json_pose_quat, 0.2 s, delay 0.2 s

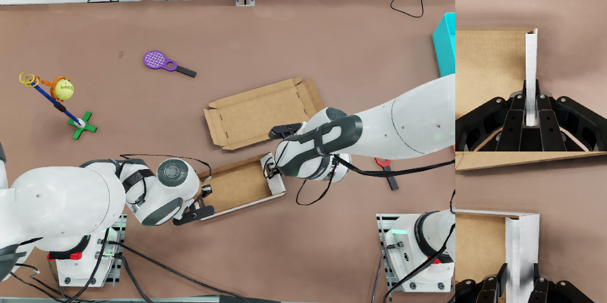R 199 -92 30, -15 35 -92, 28 -88 -38, 36. L 118 177 21, 1 0 -100, -30 95 0, 9. Camera -65 22 1036, 33 4 -94, 1 -100 -4
{"right": {"position": [0.199, -0.092, 0.030], "rotation": [0.190, -0.969, -0.154, 0.046], "gripper": 0.036}, "left": {"position": [0.118, 0.177, 0.021], "rotation": [0.003, -0.153, 0.988, -0.002], "gripper": 0.009}}

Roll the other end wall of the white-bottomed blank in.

{"right": {"position": [0.197, -0.088, 0.038], "rotation": [0.128, -0.979, -0.155, 0.026]}, "left": {"gripper": 0.000}}
